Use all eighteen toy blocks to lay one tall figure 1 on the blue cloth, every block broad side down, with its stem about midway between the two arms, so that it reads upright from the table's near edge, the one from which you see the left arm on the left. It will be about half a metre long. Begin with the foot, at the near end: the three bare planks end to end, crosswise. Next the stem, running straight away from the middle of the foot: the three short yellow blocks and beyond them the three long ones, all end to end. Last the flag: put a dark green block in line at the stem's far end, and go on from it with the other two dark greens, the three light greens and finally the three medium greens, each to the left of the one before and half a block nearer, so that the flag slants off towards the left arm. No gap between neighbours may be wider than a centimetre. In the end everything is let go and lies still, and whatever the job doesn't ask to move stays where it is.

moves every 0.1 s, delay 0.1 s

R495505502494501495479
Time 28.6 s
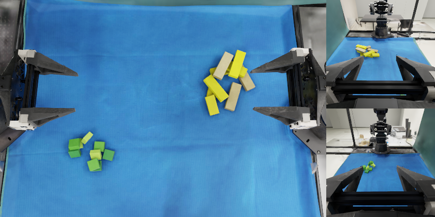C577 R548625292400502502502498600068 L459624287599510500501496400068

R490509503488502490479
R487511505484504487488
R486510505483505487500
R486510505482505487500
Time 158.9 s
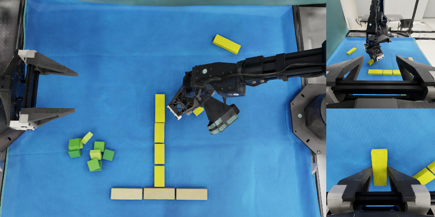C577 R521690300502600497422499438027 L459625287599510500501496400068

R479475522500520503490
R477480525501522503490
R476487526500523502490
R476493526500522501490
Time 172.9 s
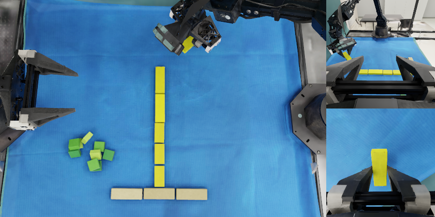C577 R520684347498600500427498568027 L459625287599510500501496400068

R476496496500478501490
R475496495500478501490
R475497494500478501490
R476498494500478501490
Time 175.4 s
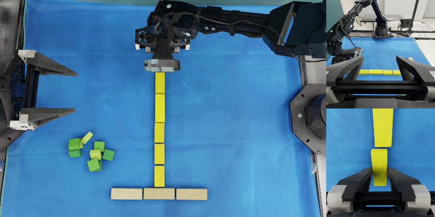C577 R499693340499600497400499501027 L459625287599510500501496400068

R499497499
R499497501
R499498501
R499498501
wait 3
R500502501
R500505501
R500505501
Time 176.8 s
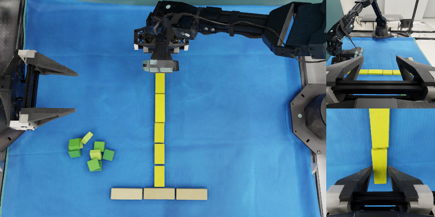C577 R498693340497600498400497502045 L459625287599510500501496400068

R501504500
R502504500
R501504500
R501504500
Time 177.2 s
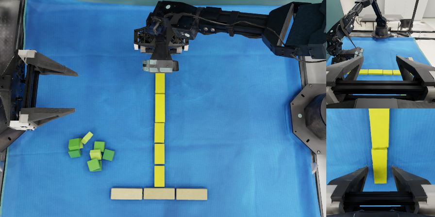C577 R499694340498600498400498502047 L459625287599510500501496400068

R501503500
hold
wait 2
R500486500
R501473500
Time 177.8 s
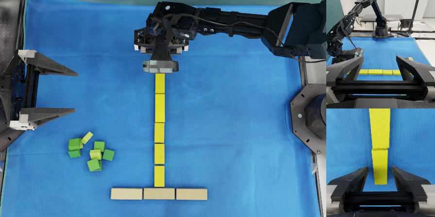C577 R499694340499600498400499502047 L459625287599510500501496400068

R505462496 L504503498500501504475
R510454492 L508507496500501508475
R513453488 L511506494500502509487
R522464481 L513508492499503511500
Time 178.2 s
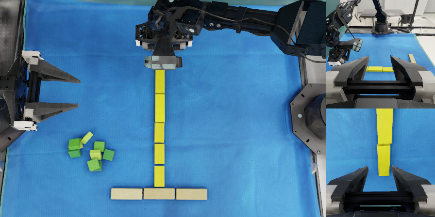C577 R502682338499600498400499501047 L461628287598518500501496400043

R529473476 L514508490500503512500
R532478474 L515510490500503514500
R522485481 L511505492500503509500
R523487481 L509505492500502509500
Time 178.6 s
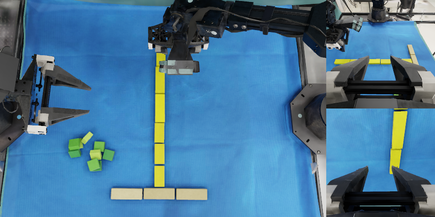C577 R511675331499600498400499500047 L466632285594534497498496400043

R528488479 L510506492500503510500
R532485475 L511509490500503513500
R523488481 L509505492500502509500
R524489481 L508506491500502509500
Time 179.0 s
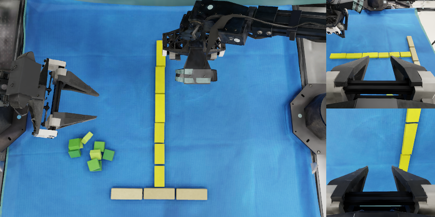C577 R519670324498600498400498500047 L470637282588547495497495400043

R529489479 L509507490500503510500
R533487475 L509510489501504513500
R524492480 L507505492500503508500
R524492480 L506505492501502508500
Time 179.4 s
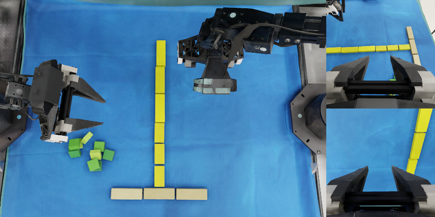C577 R528666318498600499400498500047 L473642280581559493494495400043

R529492479 L506507490501503510500
R533489475 L507509489501503513500
R525494481 L505505492500502509500
R525494481 L504504492501502508500
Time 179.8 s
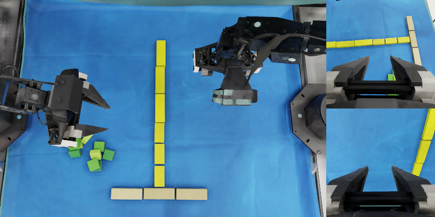C577 R537662311497600499400497500047 L475646277571570492493496400043

R530494479 L505506491501503510500
R534491474 L505508489501503512500
R525495481 L504504491501502508500
R525495481499501498500 L503507490501503511500
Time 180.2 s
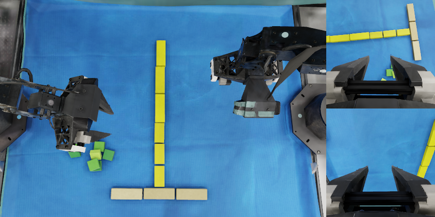C577 R546658304496600499400496500047 L476651275561579491491496400043

R529495479499501497500 L503512488502504515500
R523497483 L502508490502503512500
R513502490 L501509488502503513500
R506505497 L501510487503504516500
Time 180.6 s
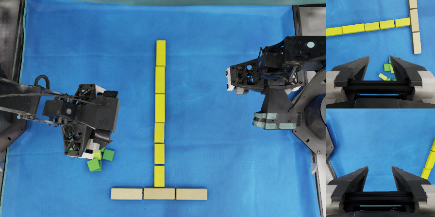C577 R552655299497600499400497501047 L477657272546589491489496401043

R504506498 L499514486503504520500
R504505498 L498514486504504520500
R503505498 L496513485504504521500
R502504499 L495512486505504521500
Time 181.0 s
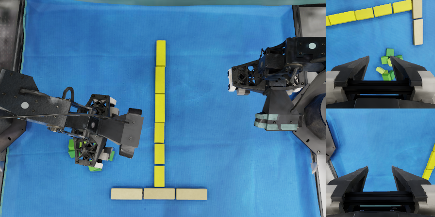C577 R553656299497600499400497501047 L477666267520598494485498401043

R501503499 L494511486505504520500
R501503499 L494510487505504520500
L493509488506504520500
L492508489506504520500
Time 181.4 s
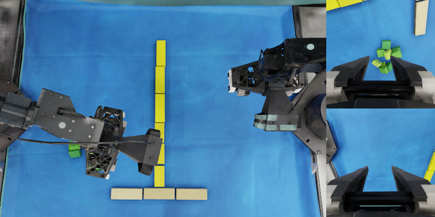C577 R553657299499600498400499501047 L475673263492600501481499402043

L492512492504502514500
L493515494503501508500
L495510496501500503500
L496508497
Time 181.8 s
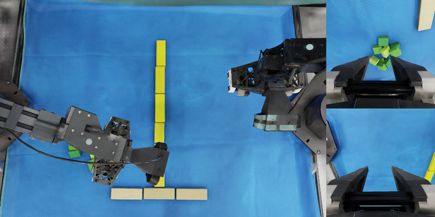C577 R553657299499600498400499501047 L472681261478597505478500402043

L496507498
L494507500
L494506500
L493505499
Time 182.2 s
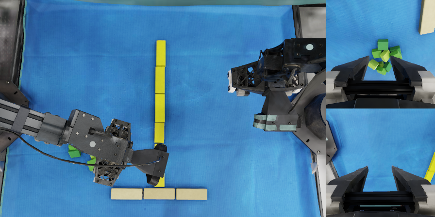C577 R553657299499600498400499501047 L472685261479598505478500402043

L493504499
L494504500
L494504500
L494501500
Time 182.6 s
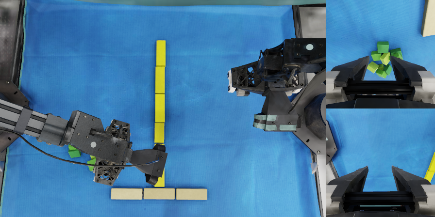C577 R553657299499600498400499501047 L471688261479598505478500402043

L495498499
L495496499
L495496499
L496495499
L495495499
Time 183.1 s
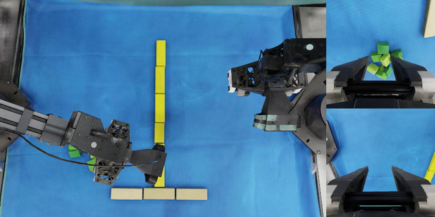C577 R553657299499600498400499501047 L471689261478598505478500402043

L497495499
L499494500
L500495500
L500496500
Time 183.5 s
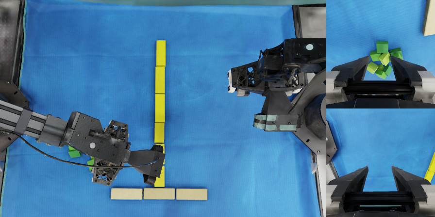C577 R553657299499600498400499501047 L470688261478597505478500402043

L501498500
hold
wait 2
L500508498
L500515497500498499500
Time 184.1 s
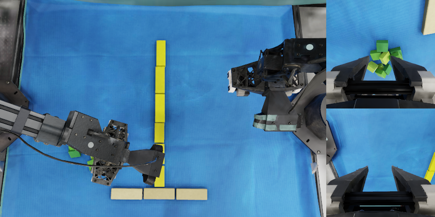C577 R553657299499600498400499501047 L470688261479598505478500402043

L499515497
L497517499
L496519500
L496519500
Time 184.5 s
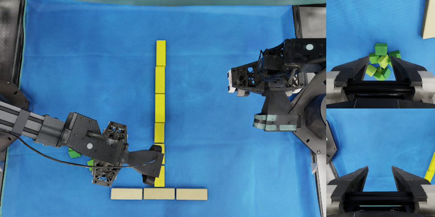C577 R553657299499600498400499501047 L470691261481598504480500402043

L496517501
L496516501
L496514501
L497514500
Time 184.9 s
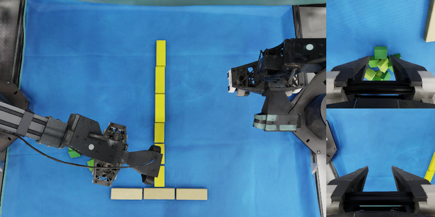C577 R553657299499600498400499501047 L470694261481598504480500402043

L497515500
L497514500
L496511500
L497508501
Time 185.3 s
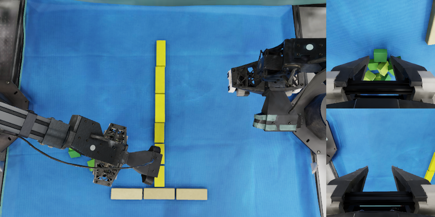C577 R553657299499600498400499501047 L470696260481598504480500402043

L497508501
L497508501
L498507500
L498505500
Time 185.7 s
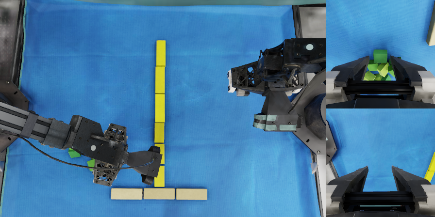C577 R553657299499600498400499501047 L469697261480598504480500402043

L498503500
hold
hold
hold
L500501500500500501470
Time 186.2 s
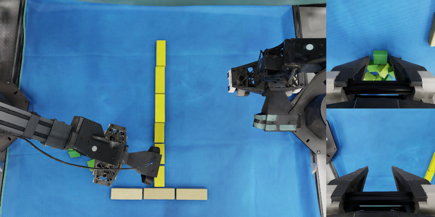C577 R553657299499600498400499501047 L469698261480598505480500402043

L500500500500500500470
L501500500500500500483
L502499500500500500488
L501499500500500500488
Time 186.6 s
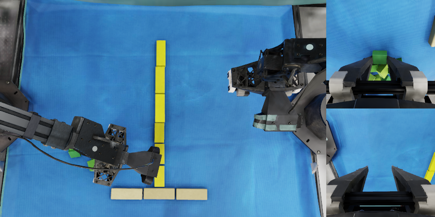C577 R553657299499600498400499501047 L469698261479598505480500402026

L501499499500500500488
L505486501
L509472502
L515469514499506499490
L519471527499512497490
L520475535499513497490
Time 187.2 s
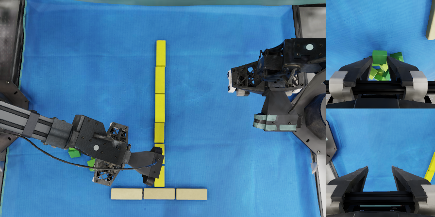C577 R553657299499600498400499501047 L470692264477597506472500404026

L519481538500514497490
L519486540500515496490
L518489541499514497490
L518490542499514497490
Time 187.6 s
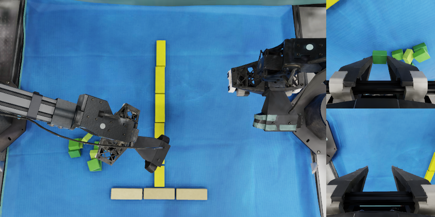C577 R553657299499600498400499501047 L474689276478597510455499411026

L518490543500514497490
L517492542500514497490
L517493542500515498490
L516495543500515498490
